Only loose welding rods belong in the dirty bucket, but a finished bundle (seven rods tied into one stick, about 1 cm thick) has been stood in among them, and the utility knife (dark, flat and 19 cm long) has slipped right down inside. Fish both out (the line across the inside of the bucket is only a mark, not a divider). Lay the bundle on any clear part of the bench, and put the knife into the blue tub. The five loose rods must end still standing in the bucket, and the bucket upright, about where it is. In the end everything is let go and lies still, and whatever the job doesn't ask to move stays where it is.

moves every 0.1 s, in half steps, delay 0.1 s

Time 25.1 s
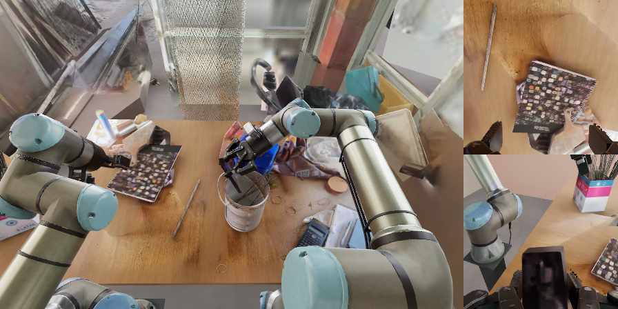C548 R495645364425558469462501593048 L407646362498589545400499496088

R529420569
R533436570
R524468544
R511486519
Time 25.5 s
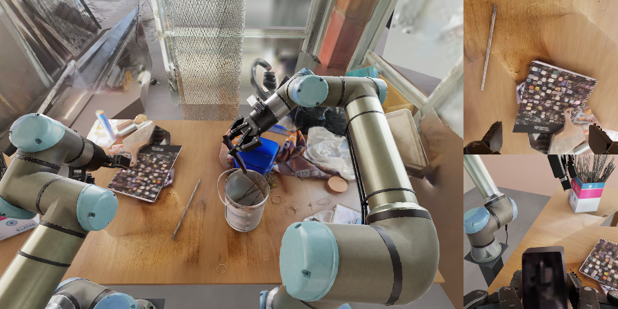C548 R499633375426560469462501593048 L407646362498589545400499496088

hold
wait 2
R507512512501498496490
R521550545505492484490
R543602595512484467490
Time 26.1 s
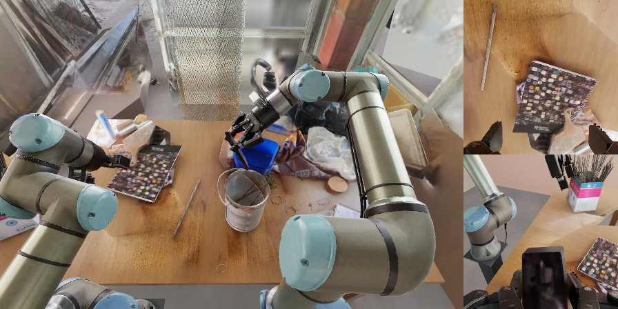C548 R501634378427561469461501592048 L407646362498589545400499496088

R562652642518478452490
R577684678521478442490
R581700700525480437490
R580696706528484439490
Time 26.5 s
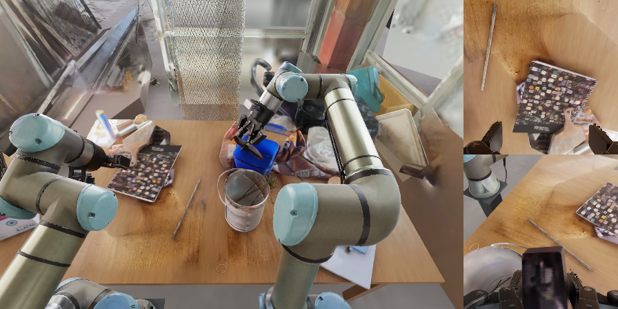C548 R514666409458586471449505586048 L407646362498589545400499496088

R571676690527488444490
R556640655524492456490
R533588599514496471490
R515540543506498487490
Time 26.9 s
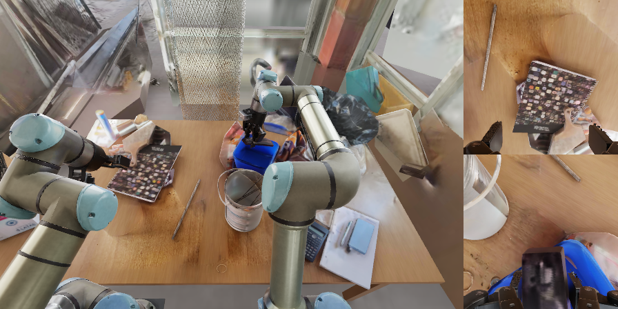C548 R525693438488598483446507584048 L407646362498589545400499496088

R502510511
hold
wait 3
R499518504501500498490
R499568509503502495490
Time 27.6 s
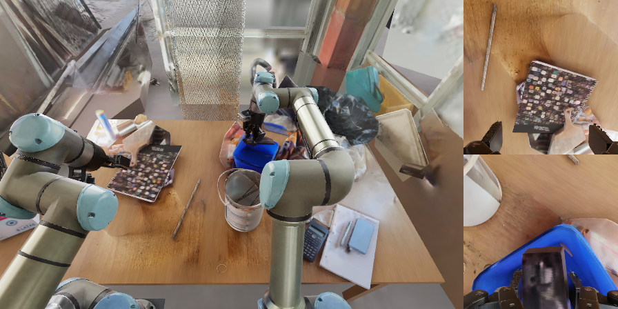C548 R526694440489598484446508584048 L407646362498589545400499496088

R498630513505502489490
R498674511507502486490
R499680502507500483490
R501658491507502486490
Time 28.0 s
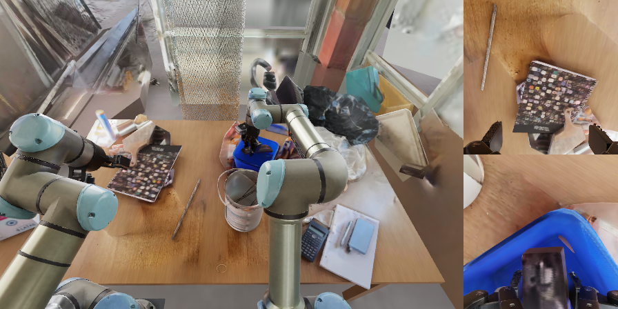C548 R525721442497599488447508584048 L407646362498589545400499496088

R502608489504502491490
R502552494
R499514497
hold
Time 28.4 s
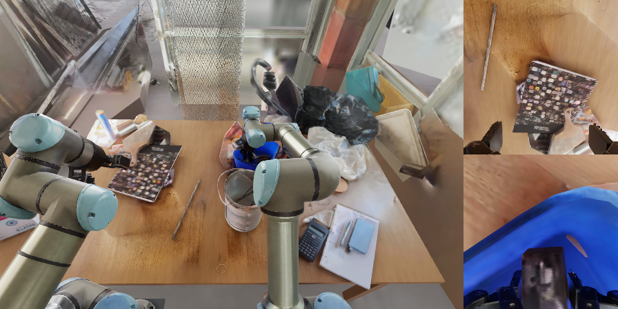C548 R526734440501600490448509585048 L407646362498589545400499496088

hold
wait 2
R500500500500500500514
R500500500500500500512
R500500500500500500512
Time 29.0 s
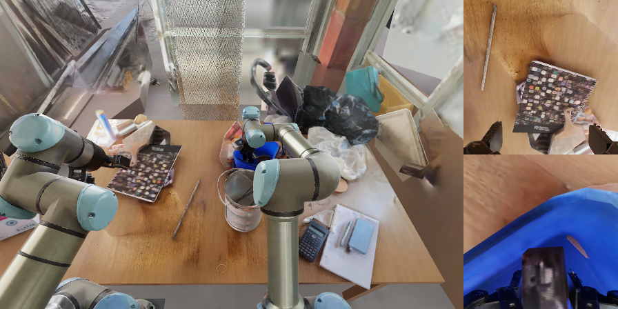C548 R525735440501599490448509585051 L407646362498589545400499496088

R500500500500500500508
hold
hold
hold
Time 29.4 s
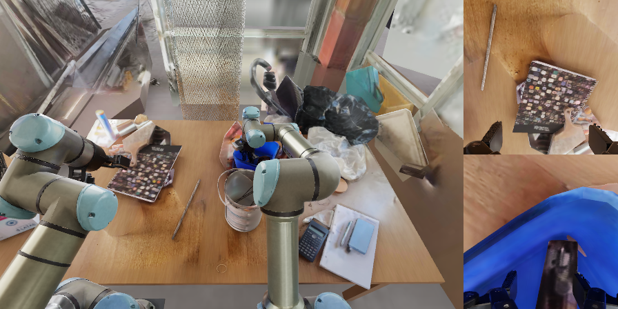C548 R525735440501599490448509585059 L407646362498589545400499496088

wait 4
R507476504498500503500
R512450508498500506500
R517416514495500511500
R519402518494500513500
R521390519493500514500
